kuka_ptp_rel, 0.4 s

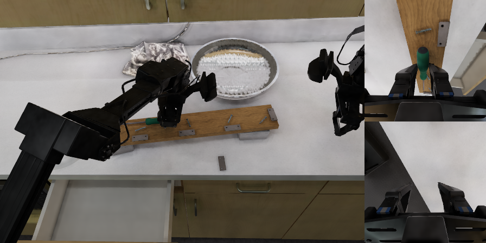R joints -19 27 17 0 46 -81, 375 -438 135, -1 0 -100, 87 -49 -1, 62. L joints -35 65 -47 14 74 56, 501 10 85, 10 21 -97, -99 10 -8, 25. Camera -6 -18 715, 61 -3 -79, -13 -99 -6

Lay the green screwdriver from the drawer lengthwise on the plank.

R: GRIP(63.3)
L: PTP_REL {A1 -0.03, A2 -0.14, A3 0.28, A4 -0.04, A5 -0.23, A6 -0.07}
L: GRIP(9.4)
